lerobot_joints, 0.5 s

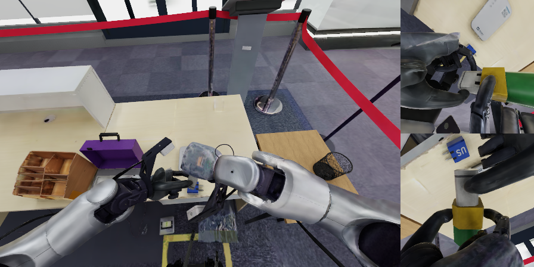R joints -54 -17 71 -92 70 29 -15, 405 -17 208, 52 0 -85, 39 89 24, 42, tips 72 93 130, 61 146 131, 38 110 68, 21 117 74, -1 120 70. L joints -39 16 -63 -85 61 18 33, 375 8 181, -18 -98 -10, -54 1 84, 40, tips 54 -96 136, 44 -151 138, 17 -116 74, -1 -125 83, -22 -128 77. Camera 227 -33 638, 58 1 -82, -3 -100 -3
{"right_j1.pos": -53.7, "right_j2.pos": -16.6, "right_j3.pos": 70.7, "right_j4.pos": -91.6, "right_j5.pos": 69.9, "right_j6.pos": 29.2, "right_j7.pos": -15.3, "right_grip.pos": 40, "right_thumb_x.pos": 72.5, "right_thumb_y.pos": 92.6, "right_thumb_z.pos": 129.8, "right_index_x.pos": 61.4, "right_index_y.pos": 145.8, "right_index_z.pos": 131.3, "right_middle_x.pos": 37.6, "right_middle_y.pos": 110.3, "right_middle_z.pos": 68.4, "right_ring_x.pos": 20.7, "right_ring_y.pos": 116.8, "right_ring_z.pos": 74.2, "right_little_x.pos": -0.8, "right_little_y.pos": 120.1, "right_little_z.pos": 69.9, "left_j1.pos": -38.9, "left_j2.pos": 16.5, "left_j3.pos": -62.9, "left_j4.pos": -85.3, "left_j5.pos": 60.6, "left_j6.pos": 18.3, "left_j7.pos": 32.8, "left_grip.pos": 38, "left_thumb_x.pos": 54.2, "left_thumb_y.pos": -95.5, "left_thumb_z.pos": 136.1, "left_index_x.pos": 43.7, "left_index_y.pos": -151.0, "left_index_z.pos": 138.0, "left_middle_x.pos": 16.9, "left_middle_y.pos": -115.5, "left_middle_z.pos": 74.4, "left_ring_x.pos": -0.7, "left_ring_y.pos": -124.6, "left_ring_z.pos": 83.5, "left_little_x.pos": -22.3, "left_little_y.pos": -128.0, "left_little_z.pos": 77.3}

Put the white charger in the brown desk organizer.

{"right_j1.pos": -54.3, "right_j2.pos": -16.8, "right_j3.pos": 70.3, "right_j4.pos": -91.0, "right_j5.pos": 69.6, "right_j6.pos": 28.8, "right_j7.pos": -16.1, "right_grip.pos": 28, "right_thumb_x.pos": 72.5, "right_thumb_y.pos": 92.5, "right_thumb_z.pos": 129.8, "right_index_x.pos": 61.4, "right_index_y.pos": 145.8, "right_index_z.pos": 131.3, "right_middle_x.pos": 37.6, "right_middle_y.pos": 110.3, "right_middle_z.pos": 68.4, "right_ring_x.pos": 20.7, "right_ring_y.pos": 116.8, "right_ring_z.pos": 74.2, "right_little_x.pos": -0.8, "right_little_y.pos": 120.1, "right_little_z.pos": 69.9, "left_j1.pos": -37.9, "left_j2.pos": 17.3, "left_j3.pos": -63.1, "left_j4.pos": -86.4, "left_j5.pos": 60.3, "left_j6.pos": 18.5, "left_j7.pos": 32.3, "left_grip.pos": 26, "left_thumb_x.pos": 54.2, "left_thumb_y.pos": -95.2, "left_thumb_z.pos": 136.2, "left_index_x.pos": 43.7, "left_index_y.pos": -150.9, "left_index_z.pos": 137.9, "left_middle_x.pos": 16.9, "left_middle_y.pos": -115.6, "left_middle_z.pos": 74.3, "left_ring_x.pos": -0.7, "left_ring_y.pos": -124.6, "left_ring_z.pos": 83.5, "left_little_x.pos": -22.3, "left_little_y.pos": -128.0, "left_little_z.pos": 77.3}
